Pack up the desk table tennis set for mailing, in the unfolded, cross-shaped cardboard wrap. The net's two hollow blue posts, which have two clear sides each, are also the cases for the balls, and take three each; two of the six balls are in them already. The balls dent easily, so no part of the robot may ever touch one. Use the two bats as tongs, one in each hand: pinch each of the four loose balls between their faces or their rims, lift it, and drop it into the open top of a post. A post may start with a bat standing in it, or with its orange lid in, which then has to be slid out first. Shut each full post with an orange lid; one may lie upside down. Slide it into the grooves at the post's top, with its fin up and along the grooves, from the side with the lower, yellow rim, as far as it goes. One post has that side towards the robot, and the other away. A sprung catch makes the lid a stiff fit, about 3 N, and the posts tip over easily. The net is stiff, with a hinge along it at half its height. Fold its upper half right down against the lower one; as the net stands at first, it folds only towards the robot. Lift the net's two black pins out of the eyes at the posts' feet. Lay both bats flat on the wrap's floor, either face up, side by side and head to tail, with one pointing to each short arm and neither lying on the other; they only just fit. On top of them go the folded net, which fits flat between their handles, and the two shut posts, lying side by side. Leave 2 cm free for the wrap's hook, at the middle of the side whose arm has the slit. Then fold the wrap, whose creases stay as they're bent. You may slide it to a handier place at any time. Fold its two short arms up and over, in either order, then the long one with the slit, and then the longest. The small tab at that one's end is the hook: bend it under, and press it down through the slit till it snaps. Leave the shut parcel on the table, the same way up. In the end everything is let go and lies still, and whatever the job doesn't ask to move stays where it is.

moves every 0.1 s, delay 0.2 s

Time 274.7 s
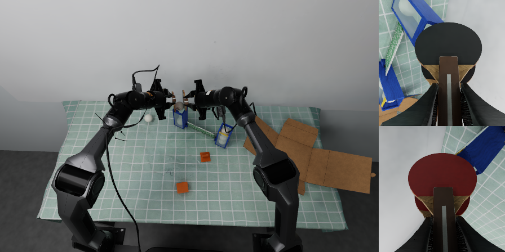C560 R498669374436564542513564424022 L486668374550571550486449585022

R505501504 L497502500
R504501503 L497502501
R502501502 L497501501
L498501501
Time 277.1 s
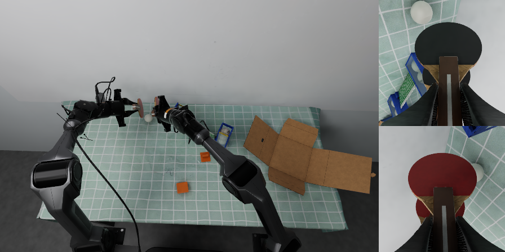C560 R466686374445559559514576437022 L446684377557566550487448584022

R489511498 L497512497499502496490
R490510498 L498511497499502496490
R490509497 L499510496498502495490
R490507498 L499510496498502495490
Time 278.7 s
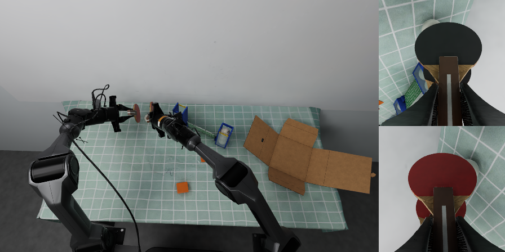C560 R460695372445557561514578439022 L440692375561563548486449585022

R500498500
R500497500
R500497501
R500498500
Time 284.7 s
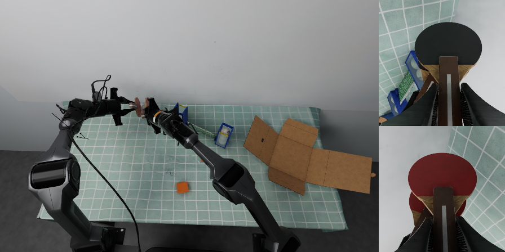C560 R457684372444555561512579440022 L444679376557566549486449585022

R541459494499499504490 L543460493500501503490
R543469494499499503490 L546469494
R543475495500499504490 L545475495
R533480496501499504490 L535481496
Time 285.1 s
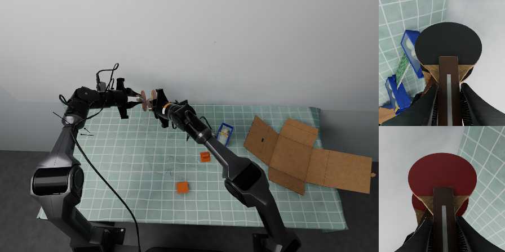C560 R467671371443555561510578439022 L455666375555568547489449586022

R533484496501499504490 L536485498502499501490
R535486495501500504490 L538486499503499501490
R532488495501500503490 L535486501504499500490
R530492495501500503490 L532489501504498499490
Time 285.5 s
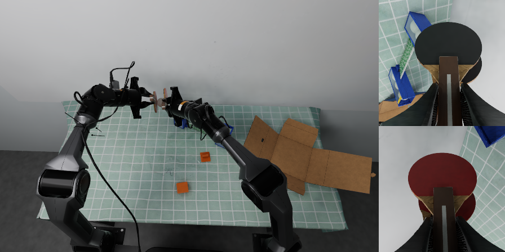C560 R479667370441554560509578439022 L468664372554571544492452587022

R526495495500499503490 L528492503504498499490
R523497495500499503490 L525493504504498499490
R519498495500499503490 L522494504504498499490
R516498495 L518494505504499499490
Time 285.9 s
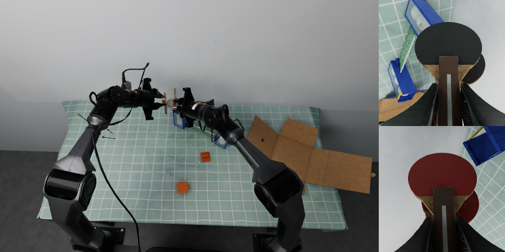C560 R489667369441552561507579439022 L478664370553572544493452588022

R512498495 L515496505504499499490
R509499495 L512497506504499499490
R507499495 L510497506504499499490
R507500495 L510498506504498499490
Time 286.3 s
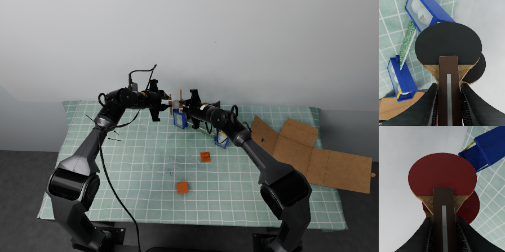C560 R494668369440551562506580440022 L483665369553573544493452588022

R507501494 L510499506504498499490
R506501494498498502490 L509499505503498498490
R503500494498498502490 L506498505503499498490
R501498494498498501490 L503497505503499498490
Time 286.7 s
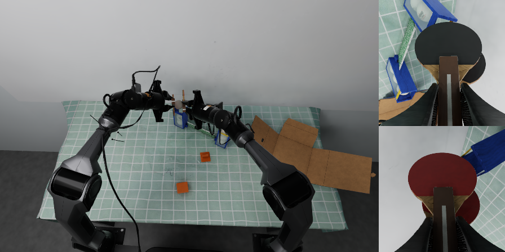C560 R497669369440550562505580441022 L486666369552573545493451587022

R500496493 L502496506503499498490
R499496493 L502495506504499499490
R499496493 L502495506504499499490
R499495494 L502495506503499498490
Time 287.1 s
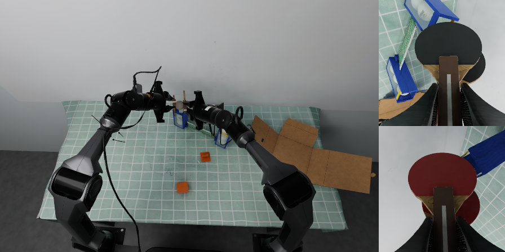C560 R498670369440550562505580440022 L486666369552573544493452587022

R499496494 L502496505503499499490
R499499495 L502497503
R498500496 L501498502
R498501496
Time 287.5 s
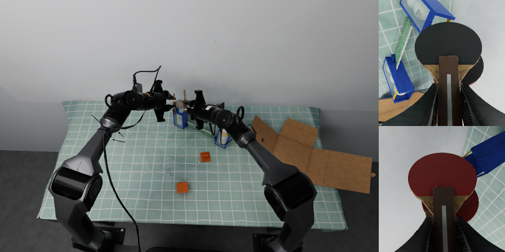C560 R498669369440549563504580441022 L487665370552571546492450586022

R498501497
R498500498
R498500498
R498501498
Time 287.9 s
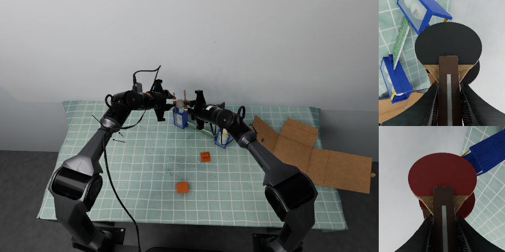C560 R498668368439550562505580440022 L487665371552571547492449586022

R498501498
R498501498
R498501499
R498501499
R498500499
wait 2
R498505499 L500505499
R498508499 L500508499
R498511499 L500510499
R501507501 L500505499
R503504502 L499501499
R505502503 L496499499
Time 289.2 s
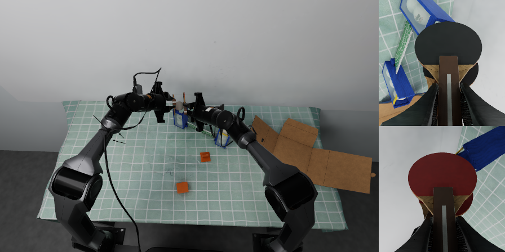C560 R498671367438551560506579439022 L486668371551572547493449586022

R508501505 L493498498
R512500506 L491497498
R511499506 L492496499
R511499506 L493496499
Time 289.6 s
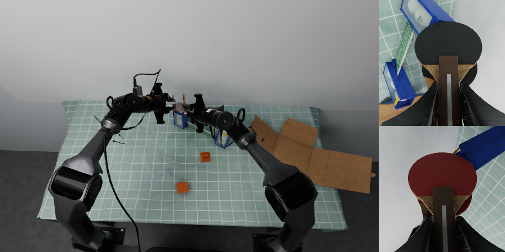C560 R498672366438551560506579439022 L486669370552571547493449586022

R510498507 L493496499
R510499507 L493497500
R510499507 L493497500
R510499507 L493496500
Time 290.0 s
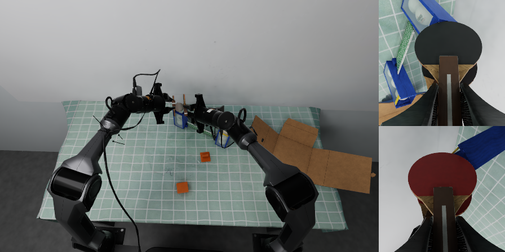C560 R498672366437550559505579439022 L486669370553571547493449586022

R509499507 L493497500
R508499506 L493499500
R507500505 L494501500
R506500505 L496502501
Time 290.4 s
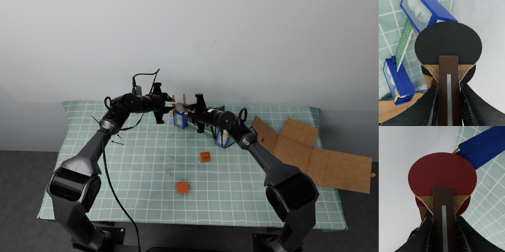C560 R498672366437551559506579439022 L486668370554570547492449586022

R504500504 L496502501
R504500504 L496502501
R504500503 L497501501
R503500503 L498501501
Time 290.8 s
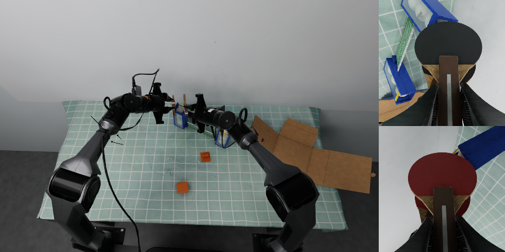C560 R499672366437551559506579439022 L486668369554570547492449586022

R502499502
R501499502
hold
hold
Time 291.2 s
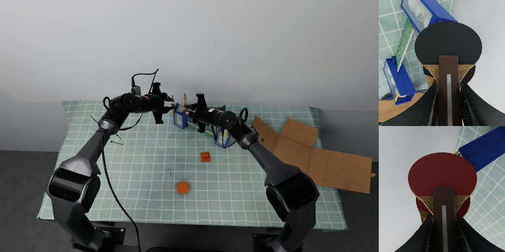C560 R499672367438551560505579439022 L485668370554570547492449586022

hold
R506494500 L498493498502502503490
R511488500501500499490 L497485495504504506490
R520491501502501496490 L504487490509508510490
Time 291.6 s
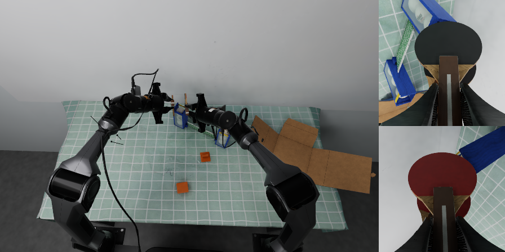C560 R500672367438550560505579439022 L485668369553571547493449586022

R526497500503501492490 L512489488513510513490
R530506500504501490490 L518494487515512514490
R532513499504501488490 L522500485516513515490
R532516499505501487490 L522502486516514515490
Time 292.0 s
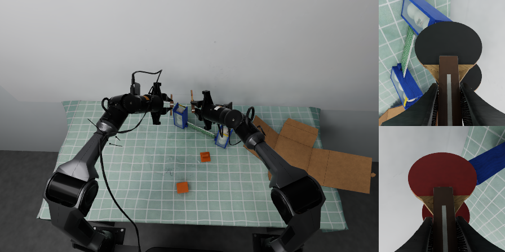C560 R506669368442551563509581442022 L485665367549572548505442581022

R532514501506501487490 L521502487517514515490
R532513501506501487490 L521500488517514515490
R533512501506501487490 L521500488517514514490
R533512501506501487490 L521500488517514514490
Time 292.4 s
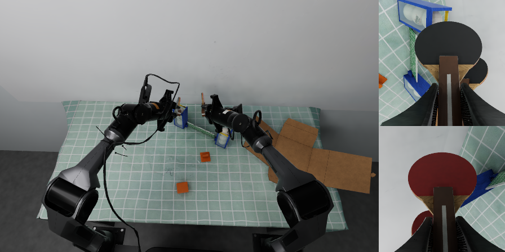C560 R517673367450556566519582446022 L491667361545572552527433569022

R533512501506500486490 L521500488517515514490
R533512500506500486490 L521500488518515513490
R533511499506500486490 L521501488518516513490
R534511499505501486490 L522501488518516512490
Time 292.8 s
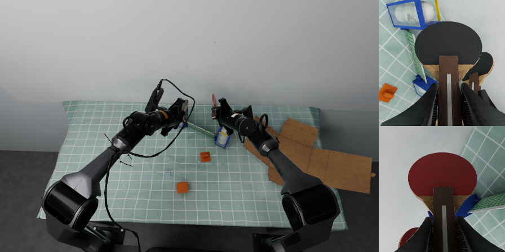C560 R528677367459558570530581450022 L497668356543570556547429552022

R534511499505501486490 L523502487518516512490
R534512499505501486490 L523502487518516512490
R534512498505501486490 L523502486518517512490
R533512497504501486490 L523503486517517512490
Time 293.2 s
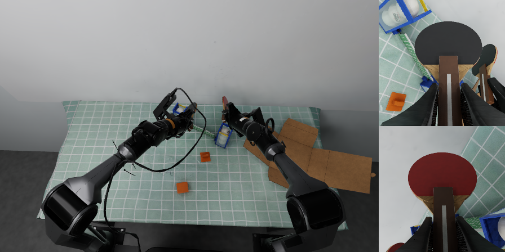C560 R539681366468560573542578454022 L503671352544567560564430531022

R533512496504500486490 L523504485517517511490
R533512495504500486490 L523505484517518511490
R533513495504500485490 L523505483517518510490
R532513494503501486490 L523506482517519510490
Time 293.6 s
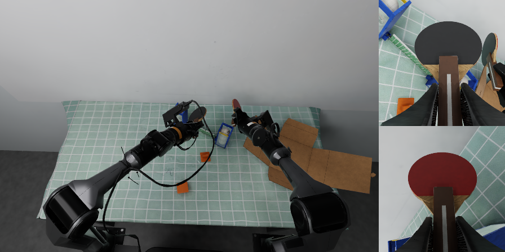C560 R550685365478561576553573456022 L509674347547563562577436507022

R531514493503501486490 L523506481517519509490
R531514492502501486490 L523507480517520509490
R531514492502500485490 L523508478516520509490
R530515491502500485490 L523509477516520508490
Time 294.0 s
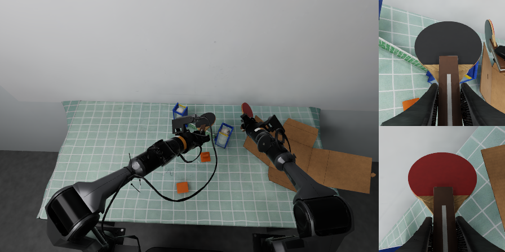C560 R560689362488562577563565458022 L514678341552558562583447481022

R530515490502500485490 L522511477515521508490
R530516489501500485490 L522512476515521508490
R530516488501500485490 L523514475514521508490
R529516488500500485490 L524516474513522507490
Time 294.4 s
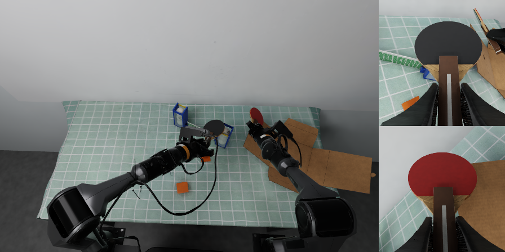C560 R570695358498562578572555458022 L519681335559554559581460457022

R529516487500500485490 L524518474513523507490
R529516487500500485490 L524519473512523506490
R529518486500501486490 L524519473511523505490
R529519486499500485490 L525520472510524505490
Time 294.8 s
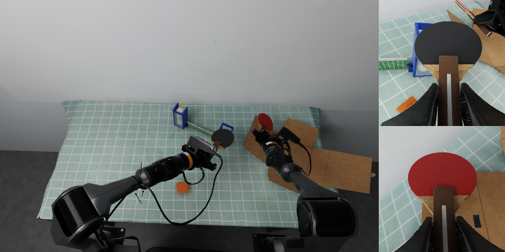C560 R580699354508562578580543458022 L524686328567552552571475434022

R529520486498500485490 L526521472509525505490
R529522485497500485490 L527523471508525505490
R528522484497500486490 L527524471507525504490
R528522483497500486490 L528524472506525503490
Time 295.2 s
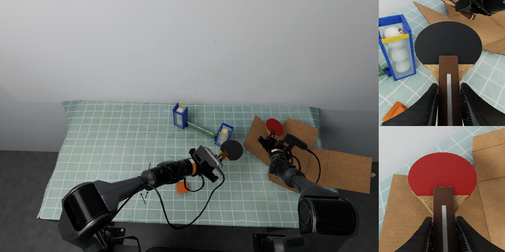C560 R589704349518560578585530457022 L530693320575552540553488416022

R528521483497500486490 L529523473505525502490
R527521482496500485490 L528525473504526502490
R527520481496500485490 L526527473503526503490
R521521484496500488490 L521528474501524503490
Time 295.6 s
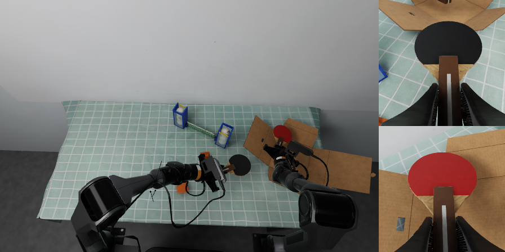C560 R598709343527559576588516456022 L537702313581554523530496405022

R515521488497500491490 L517526477500520503490
R510520491497499494490 L513523480500517502490
R506516493498499496490 L510515485499512501490
R503513495 L508512488499508500490
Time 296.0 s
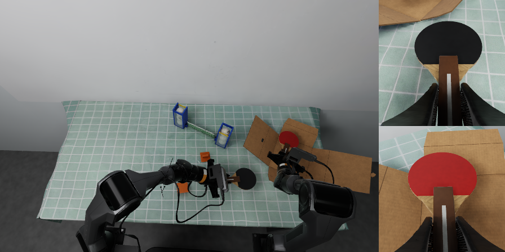C560 R605714339535557574589503455022 L541712307581558505506500400022

R501512497 L507511491499505500490
R500512497 L507511493499504499490
R500512497 L506510494499503499490
R500511497 L506508494499503498490
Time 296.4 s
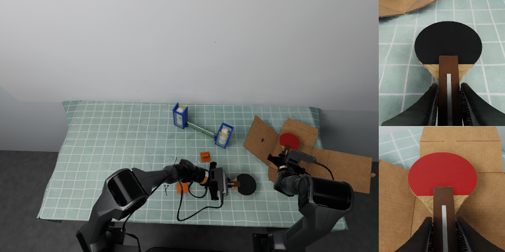C560 R606716338536556575590500457022 L542717304580560499498500400022

R500511497 L507506494499502498490
R500511497 L507506494499502498490
R500510497 L507505495498502498490
R500509496 L507503495498502498490
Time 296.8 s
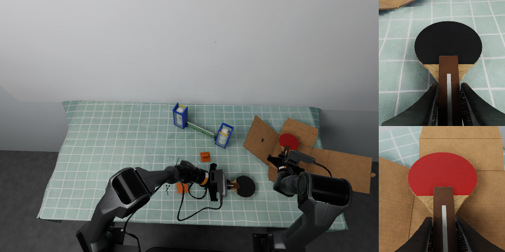C560 R606718338536556575590500457022 L542720304580560497496500400022

R500508496 L506500495
R500508496 L506498496
R500507497 L506497496
R499507497 L506498496
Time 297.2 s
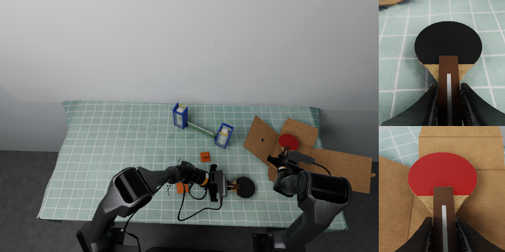C560 R606719338536556575590500457022 L542722303579561496496500400022

R499506497 L505498496
R499504498 L504498496
L503499497
L502499498
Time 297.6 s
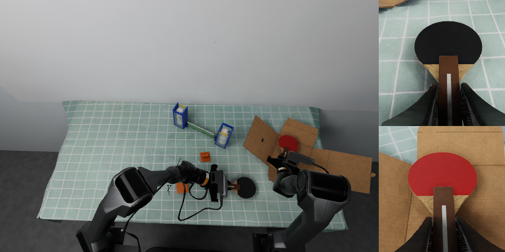C560 R606720337536557574590500456022 L543721303580560495495499400022

hold
hold
hold
hold
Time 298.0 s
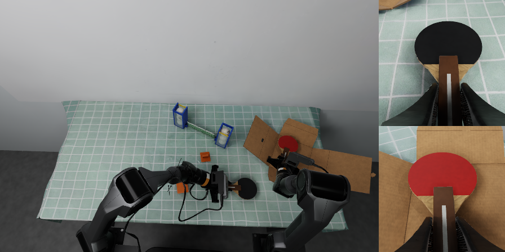C560 R606720337536557574590500456022 L544721302581559495494499400022

R500504500 L500505500
R501507500 L500508500
R501509500 L500510500
R500509500 L500510500
R499506501 L500508500
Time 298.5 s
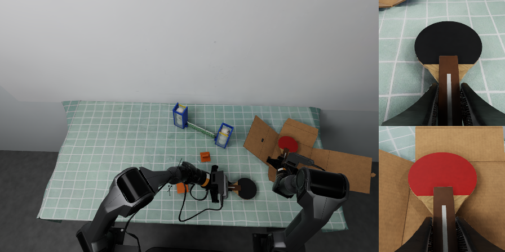C560 R607722337536558573590500456022 L544723302581559495495498400022

R499506501 L500508500
R499507500 L500508500
R499506500 L500506500
R499503501 L500504500
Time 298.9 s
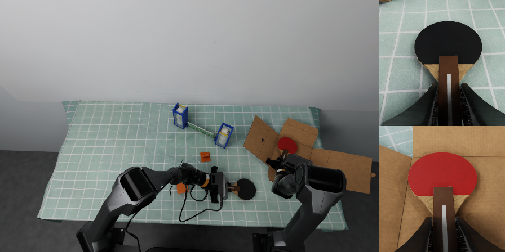C560 R607724336536558573589500455022 L544725303580559495495499400022

L499504500
L499504499
L498504499
L498504500
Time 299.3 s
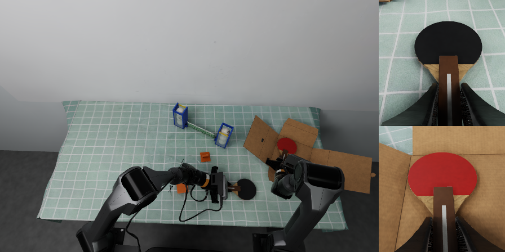C560 R607725337536557574589500455022 L544726303581558495495499400022

L498504499
L499503499
L499503500
L499503500
L499503500
L499503500
L499503500
L499503499
L499502500
L499502500
L499502500
L499502500
L499502500
R500501500499500500520 L499502500500500500518
R500501500499500500520 L499501500500500500518
R500501500499500500516 L499501500500500500516
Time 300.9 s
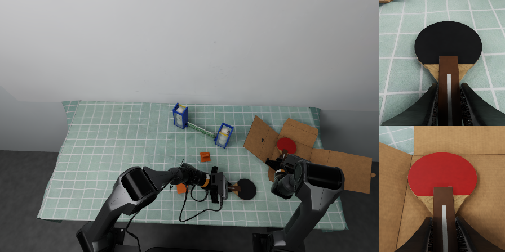C560 R607725337536557574590500456023 L544726303581558495494499400023

L500496501
L500496501
L500497501
L500497501
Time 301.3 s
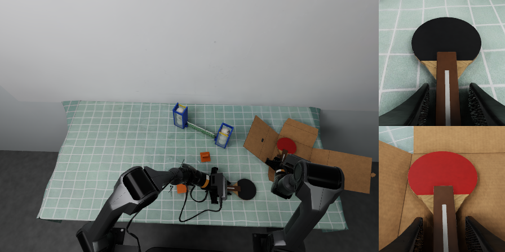C560 R607726337536558573590500456040 L544727302581559494494498400039

R498483499499499499500 L499481501502498500500
R495467497499498498500 L497466501503497500500
R485465492495492496500 L493462503508491501500
R477473486491487494500 L489466503512488502500
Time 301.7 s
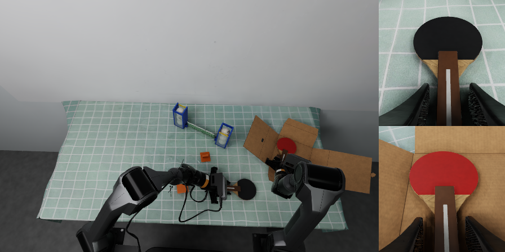C560 R606724337535558573590499457040 L543726303580560496496499400039

R471486481487482493500 L483479504514485506500
R469493479486481492500 L479486506514483508500
R469496479487480492500 L475485508512483511500
R469498480488480492500 L472482509511484513500
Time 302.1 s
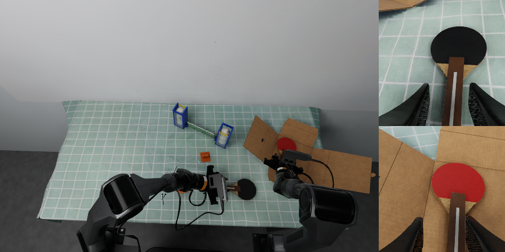C560 R599715334528563572595491471040 L539717304577563514509512401039

R473499483489482494500 L469476511506486514500
R475500485490483494500 L467473510503488514500
R485500489494489497500 L478479507499493509500
R488499491496492497500 L483481506498496507500
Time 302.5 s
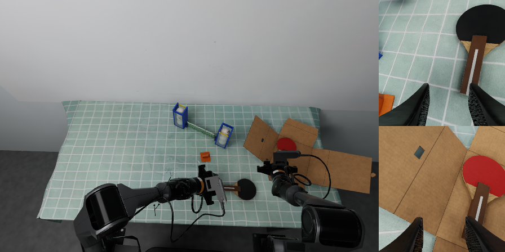C560 R589714329517571569598480496040 L529712307562571534523526406039

R487499492496491498500 L481478509494500505500
R484499491494489497500 L475472513492501504500
R482500490493487497500 L469469517490503503500
R486499493495490497500 L480475512493502501500
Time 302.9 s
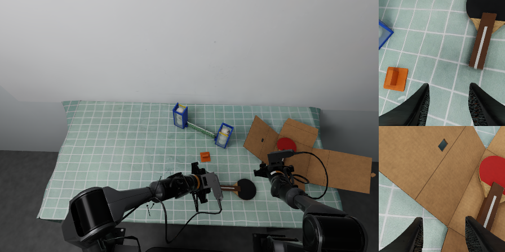C560 R584714327512575566597477508040 L520709308551580533524524406039

R487498495496491497500 L478478513493505499500
R485497496496489497500 L474479515492506497500
R483497495496488497500 L468477517490508496500
R487497496497491498500 L478480514494505496500
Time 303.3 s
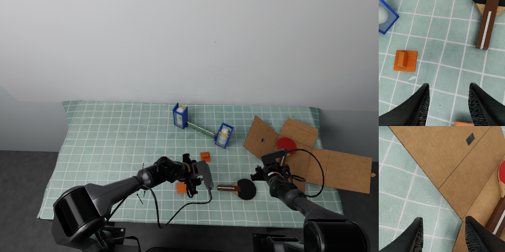C560 R579715324506579561594475523040 L511703311548585522520513403039

R484498494496488498505 L480480512495506494500
R479498492494484497505 L478480513495506492500
R475498490492481497500 L484482511497505493500
R473499488491478496500 L493485507500503495500
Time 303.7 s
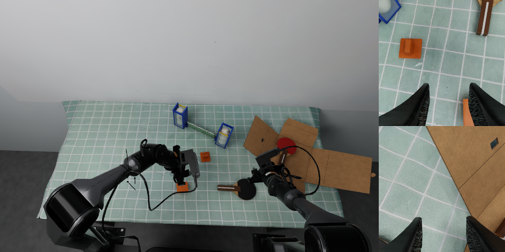C560 R574716322500583556590475536043 L502699316552585510515502401039

R474499487491477496500 L500489505502501497500
R474499486491477496500 L502490504502501498500
R475499486491477497500 L503491504
R476498485492478498500 L503491504
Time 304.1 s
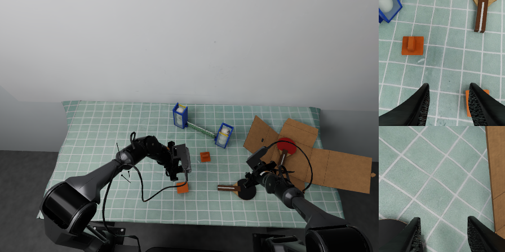C560 R566716318491588546577477560044 L499697317556583505512498401039

R477498485492477498500 L502493504
R476499484492478498500 L501495502
R477499483491478499500 L500498501
R478500483491478499500
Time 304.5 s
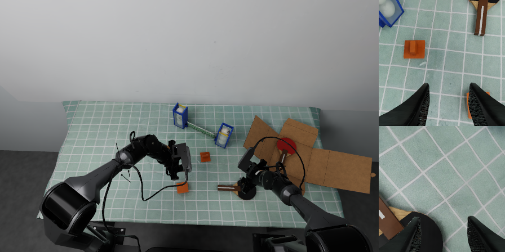C560 R558716314483593534558481579044 L499695318557582506511499401039

R478502482490477499500
R479502482491478499500
R485502486493485500500
R488501488494488500500
